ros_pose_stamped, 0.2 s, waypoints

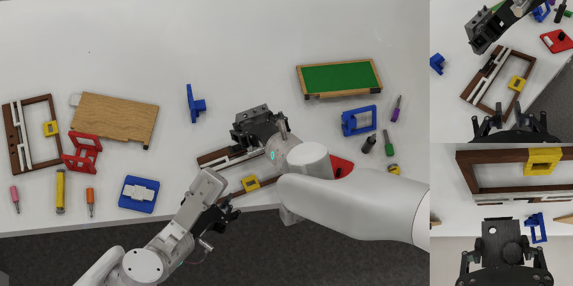R 632 -35 76, 67 18 -72, -26 97 -1, 58. L 513 41 46, 62 -56 -55, -68 -73 -2, 18. Camera 193 89 1060, 38 -5 -92, -12 -99 0
right_pose: {position: {x: 0.6319, y: -0.0346, z: 0.0759}, orientation: {x: -0.124, y: 0.919, z: 0.046, w: 0.371}}
right_gripper: {position: 0.0579}
left_pose: {position: {x: 0.5131, y: 0.0409, z: 0.0460}, orientation: {x: 0.818, y: -0.325, z: 0.445, w: 0.165}}
left_gripper: {position: 0.0178}

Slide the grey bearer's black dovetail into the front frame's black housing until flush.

right_pose: {position: {x: 0.6315, y: -0.0258, z: 0.0684}, orientation: {x: -0.123, y: 0.920, z: 0.046, w: 0.368}}
right_gripper: {position: 0.0166}
left_pose: {position: {x: 0.5175, y: 0.0418, z: 0.0476}, orientation: {x: 0.788, y: -0.391, z: 0.430, w: 0.201}}
left_gripper: {position: 0.0182}
